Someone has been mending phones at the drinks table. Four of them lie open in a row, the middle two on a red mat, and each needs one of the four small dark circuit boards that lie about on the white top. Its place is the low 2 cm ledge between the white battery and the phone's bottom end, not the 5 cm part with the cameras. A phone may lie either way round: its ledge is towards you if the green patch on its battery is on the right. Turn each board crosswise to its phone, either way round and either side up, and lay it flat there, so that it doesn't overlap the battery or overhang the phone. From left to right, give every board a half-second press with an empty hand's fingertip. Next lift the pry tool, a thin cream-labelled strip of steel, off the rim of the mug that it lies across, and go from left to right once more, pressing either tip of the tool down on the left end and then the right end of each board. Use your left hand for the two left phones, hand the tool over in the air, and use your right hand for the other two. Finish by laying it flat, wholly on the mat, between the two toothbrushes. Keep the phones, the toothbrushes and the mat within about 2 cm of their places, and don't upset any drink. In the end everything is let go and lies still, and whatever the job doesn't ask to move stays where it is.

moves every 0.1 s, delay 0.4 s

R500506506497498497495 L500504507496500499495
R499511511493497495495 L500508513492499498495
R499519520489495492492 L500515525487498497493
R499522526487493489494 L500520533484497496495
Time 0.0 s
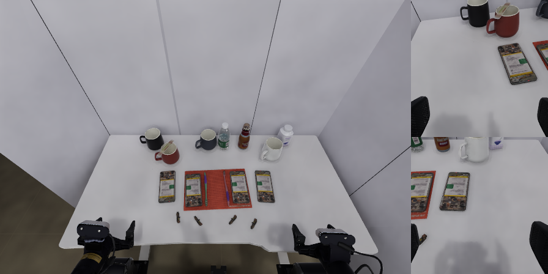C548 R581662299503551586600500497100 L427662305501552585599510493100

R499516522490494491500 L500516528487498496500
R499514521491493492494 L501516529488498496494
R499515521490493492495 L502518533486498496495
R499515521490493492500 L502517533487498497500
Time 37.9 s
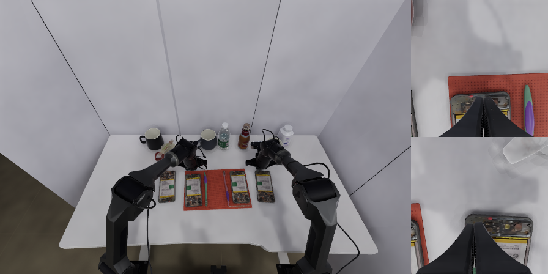C548 R562705378501599517600499498000 L483699377503598522600498499000

R506490508506500501500
R507490509506499501500
R506489509506499501500
R503489508506499501500
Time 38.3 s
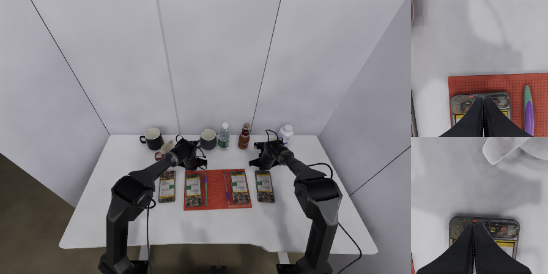C548 R566706378501599517600499498000 L483699377503598522600498499000

R501488508506500501500
R500488508506500501500
R500487508506500501500
R500487508506500501500
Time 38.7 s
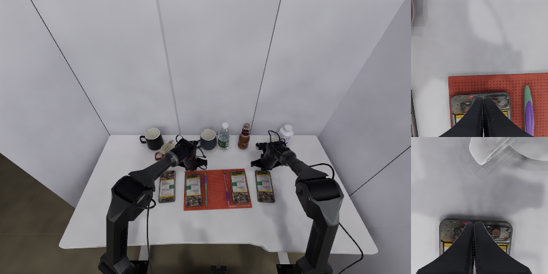C548 R568707379501598517600499498000 L483699377503598522600498499000

R500488506505500501500
R500491504503500500500
R500495502
R500498501
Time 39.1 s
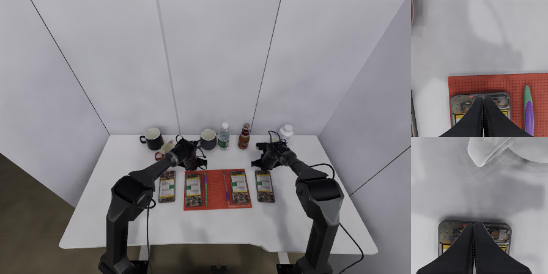C548 R568707379501598518600500499000 L483699377503598522600498499000

hold
R500506497498500500500 L498491502505505498500
R501514493495500500500 L496481504510511496500
R501519490493500499500 L488473511514514495514
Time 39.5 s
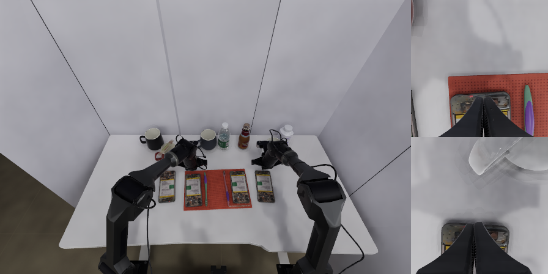C548 R568704380500598522600500498000 L483699377503598522600498499000

R502523487492500499500 L480469519515513494509
R502522486492500499500 L478473520513510496500
R501516489494500499500 L474478522512509496507
R501511493496500499500 L471480523512510497508
R501508494497500499500 L470481524513511497505
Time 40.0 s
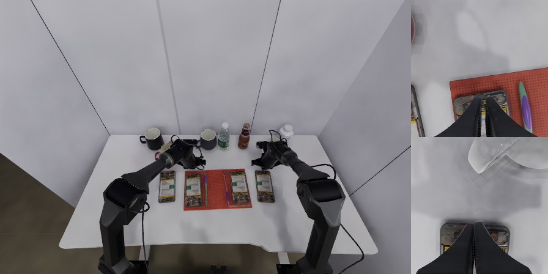C548 R568706380500598520600500498000 L481694378510595530599494487007

R501507495497500500500 L467483526514510497510
R500507495497500500500 L466484527514510497510
R500507495497500500500 L467486527514509497505
R501507495497500499500 L466489528515509498508
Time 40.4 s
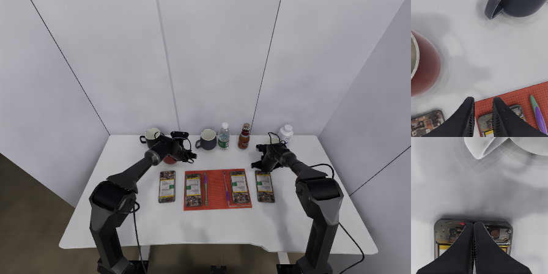C548 R568709378501599517600500498000 L473686385518590540596491475016

R501506496 L464491529516509498508
R501506496 L469494525514508499500
R500505496 L474502521515509499500
R500505497 L476510519517510499500
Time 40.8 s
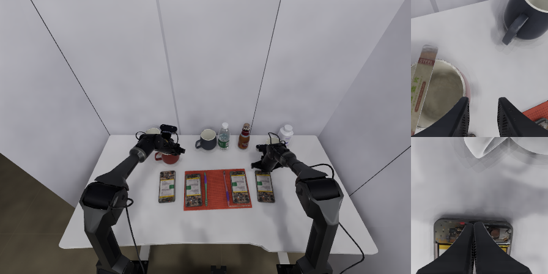C548 R568709378501599517600500498000 L463682394527583549593492463027

R500504497 L485511512513507499500
R500504497 L490508507507503500500
R499495503501500500500 L493504504
R499488507504500501500 L495503502
